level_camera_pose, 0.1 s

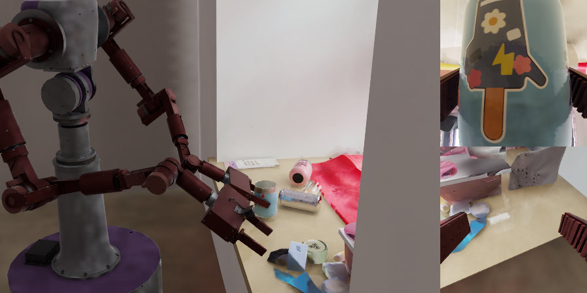R 109 674 1161, 79 58 -19, -24 0 -97, 92. L 161 829 1719, 87 49 1, -1 0 100, 82. Base. Camera 902, 0 34 94, 100 0 0
R527668540579558481476500403092 L540707680587549501499500600082 B500500500

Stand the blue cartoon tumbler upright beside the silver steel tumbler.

L540707680587549501499500600041
